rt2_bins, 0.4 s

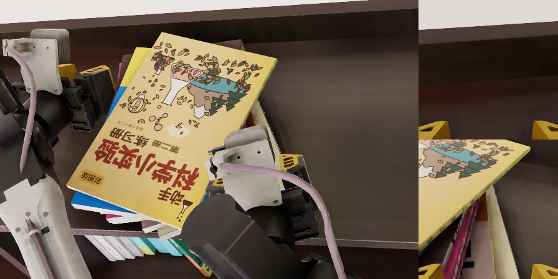R 376 208 448, 90 27 -34, 29 -96 1, 49. L 535 479 430, 92 -11 -38, -11 -99 2, 46. Camera 3 -4 1115, 50 33 -80, 17 -94 -29

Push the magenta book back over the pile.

0 128 128 128 128 128 128 120 136 118 128 128 128 128 129
